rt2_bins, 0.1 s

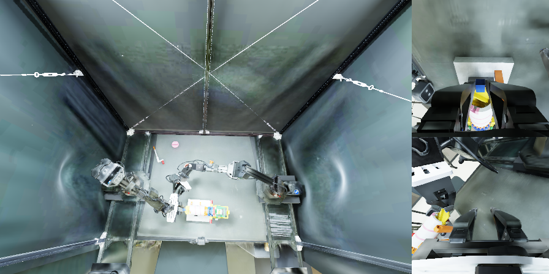R -45 173 78, -73 48 -49, 68 61 -41, 32. L -145 123 97, -4 -42 -91, 100 -5 -3, 13. Camera -196 16 1252, 43 -2 -90, 1 -100 3

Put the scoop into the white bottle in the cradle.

0 128 128 128 128 128 128 125 128 126 128 128 128 128 255
